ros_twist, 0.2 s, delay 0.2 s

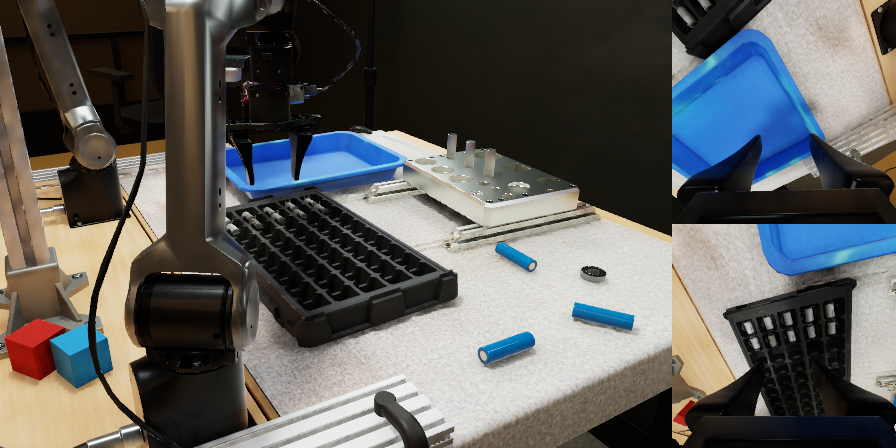R 216 53 98, 0 -3 -100, 98 -18 0, 59. L 268 309 116, -2 0 -100, -84 54 1, 60. Camera -100 -707 375, 44 80 -40, 87 -48 0

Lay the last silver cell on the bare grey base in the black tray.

right_twist: {linear: {x: -0.006, y: 0.005, z: -0.002}, angular: {x: 0.01, y: -0.01, z: 0.00}}
right_gripper: {position: 0.060}
left_twist: {linear: {x: 0.000, y: 0.000, z: 0.000}, angular: {x: 0.00, y: 0.00, z: 0.00}}
left_gripper: {position: 0.060}
